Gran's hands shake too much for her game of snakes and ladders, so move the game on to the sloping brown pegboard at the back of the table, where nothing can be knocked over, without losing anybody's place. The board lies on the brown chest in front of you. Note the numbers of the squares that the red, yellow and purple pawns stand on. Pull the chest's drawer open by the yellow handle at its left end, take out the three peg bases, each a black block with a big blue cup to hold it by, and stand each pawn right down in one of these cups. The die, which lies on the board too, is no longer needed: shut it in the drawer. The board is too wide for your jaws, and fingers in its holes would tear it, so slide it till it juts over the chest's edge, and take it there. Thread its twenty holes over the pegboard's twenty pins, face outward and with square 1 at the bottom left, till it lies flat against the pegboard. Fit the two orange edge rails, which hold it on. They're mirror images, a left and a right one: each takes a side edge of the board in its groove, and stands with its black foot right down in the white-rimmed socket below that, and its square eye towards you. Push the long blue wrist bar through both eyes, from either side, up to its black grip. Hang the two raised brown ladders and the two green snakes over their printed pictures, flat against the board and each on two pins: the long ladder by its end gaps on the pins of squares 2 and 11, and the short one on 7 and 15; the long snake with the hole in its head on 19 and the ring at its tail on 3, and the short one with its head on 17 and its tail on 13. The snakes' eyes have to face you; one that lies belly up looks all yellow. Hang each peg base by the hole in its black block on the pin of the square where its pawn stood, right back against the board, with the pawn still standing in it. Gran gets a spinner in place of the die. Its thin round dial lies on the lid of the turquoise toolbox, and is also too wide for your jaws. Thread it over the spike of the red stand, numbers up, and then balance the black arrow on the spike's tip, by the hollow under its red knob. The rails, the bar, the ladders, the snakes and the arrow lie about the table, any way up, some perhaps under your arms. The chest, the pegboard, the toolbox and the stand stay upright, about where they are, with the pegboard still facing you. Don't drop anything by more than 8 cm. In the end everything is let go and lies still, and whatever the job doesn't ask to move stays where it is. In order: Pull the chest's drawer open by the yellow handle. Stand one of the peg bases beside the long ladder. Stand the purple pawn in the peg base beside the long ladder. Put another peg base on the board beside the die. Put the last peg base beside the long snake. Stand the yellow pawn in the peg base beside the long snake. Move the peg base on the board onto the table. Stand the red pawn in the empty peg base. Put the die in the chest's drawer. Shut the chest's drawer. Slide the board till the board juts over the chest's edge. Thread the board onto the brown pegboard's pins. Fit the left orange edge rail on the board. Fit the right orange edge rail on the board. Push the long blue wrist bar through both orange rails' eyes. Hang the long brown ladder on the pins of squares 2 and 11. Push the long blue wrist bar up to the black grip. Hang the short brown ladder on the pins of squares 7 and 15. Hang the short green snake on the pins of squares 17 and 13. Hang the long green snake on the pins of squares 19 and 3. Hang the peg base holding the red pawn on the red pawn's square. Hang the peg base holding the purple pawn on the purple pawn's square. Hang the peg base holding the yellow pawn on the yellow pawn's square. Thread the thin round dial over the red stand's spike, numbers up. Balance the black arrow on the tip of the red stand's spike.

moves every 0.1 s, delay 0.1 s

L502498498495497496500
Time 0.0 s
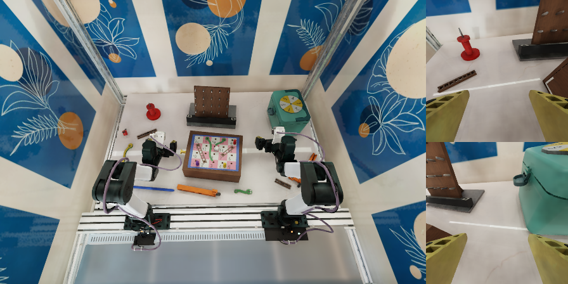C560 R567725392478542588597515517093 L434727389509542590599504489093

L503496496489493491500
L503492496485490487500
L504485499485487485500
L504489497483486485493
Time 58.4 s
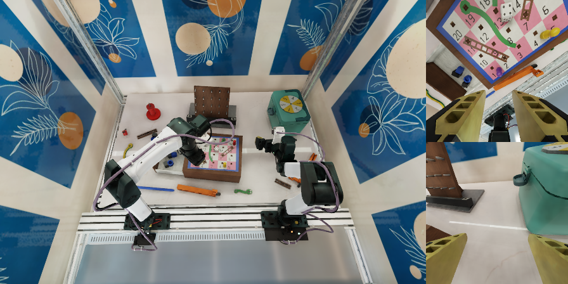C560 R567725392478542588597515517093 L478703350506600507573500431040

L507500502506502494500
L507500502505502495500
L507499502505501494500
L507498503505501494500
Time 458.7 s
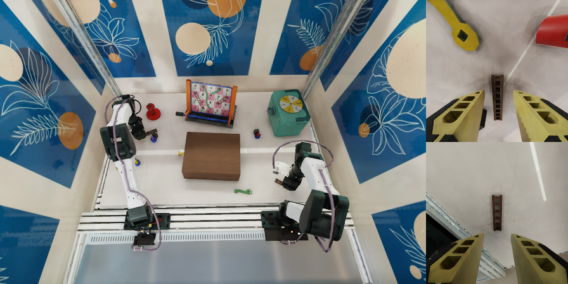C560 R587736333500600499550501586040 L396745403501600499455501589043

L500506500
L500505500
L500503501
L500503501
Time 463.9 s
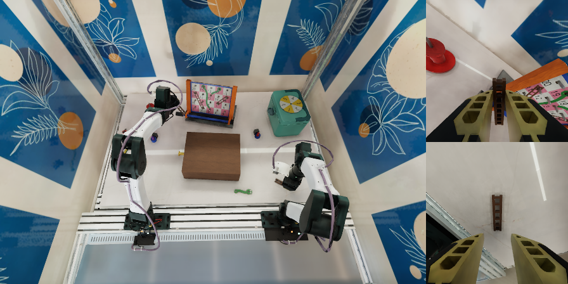C560 R587736333500600499550501586040 L446704434506559581578447533017

L532443503525510507490
L533446500524510506490
L543448499524512506490
L543450498525513506490
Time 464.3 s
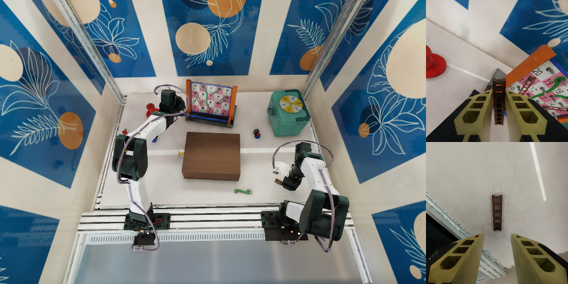C560 R587736333500600499550501586040 L453704432509553584585452521017

L540451498525512506490
L537453500523510505490
L534454503522509503490
L523453506520506500490
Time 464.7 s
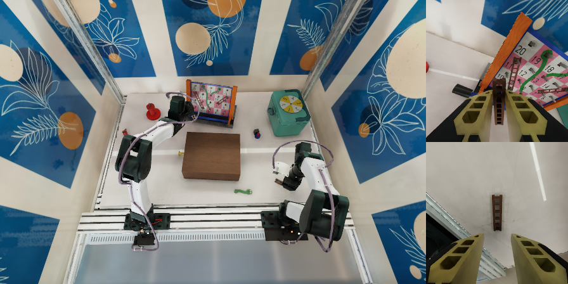C560 R587736333500600499550501586040 L465706429515548587591458507017

L518463509516504499490
L516470510514503499490
L518476511512503499490
L517478510511503499490
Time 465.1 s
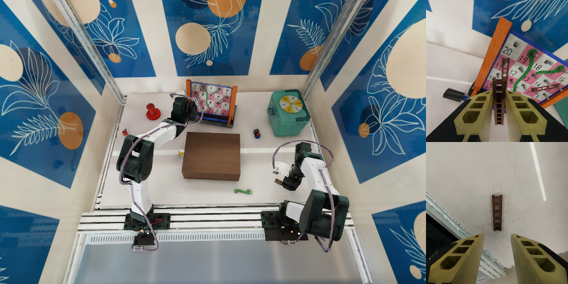C560 R587736333500600499550501586040 L469704430517543589592460501017

L515479512510503499490
L512475514511502498490
L512473516511502497490
L513471517511502497490
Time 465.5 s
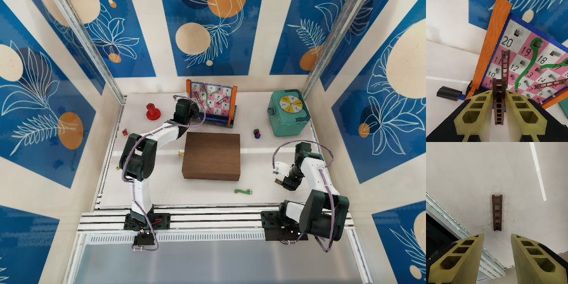C560 R587736333500600499550501586040 L471709430517545588593463501017

L513468518512502496490
L514465519512502496490
L513464518513502496490
L513463517513502496490
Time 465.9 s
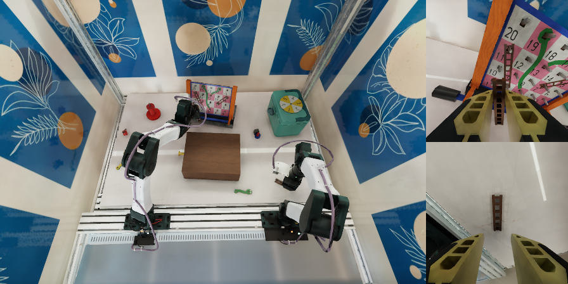C560 R587736333500600499550501586040 L471712431517546587593463501017

L512462515513502496490
L512460514513502496490
L512459514513502495490
L512459514513502495490
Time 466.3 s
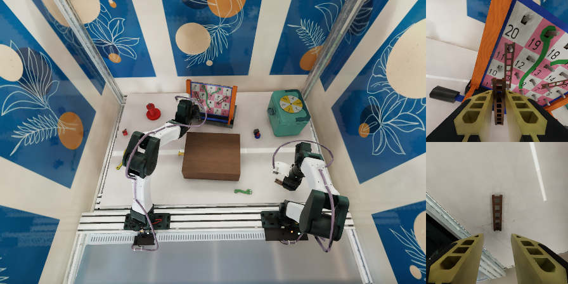C560 R587736333500600499550501586040 L471713431517547587593464501017

L512459514513502495490
L512459514513502495490
L512459514513502495490
L511463512512502496490
L508475507508501497490
L504487503504501499490
